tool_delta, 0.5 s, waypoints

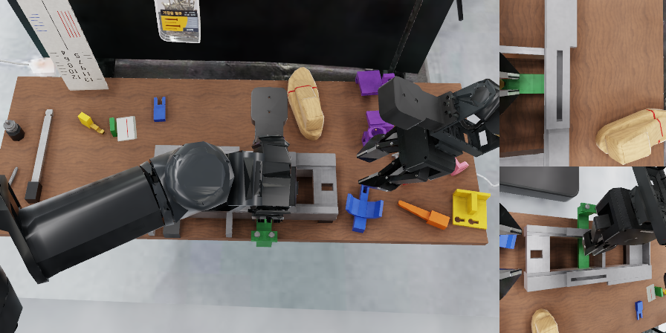R 176 719 334, -58 82 2, 3 0 100, 36. L 24 789 329, 1 94 34, 100 0 -2, 11. Camera 936, 0 91 42, 100 0 0

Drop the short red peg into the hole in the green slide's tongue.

R500500500500500500501 L499500506500500500489
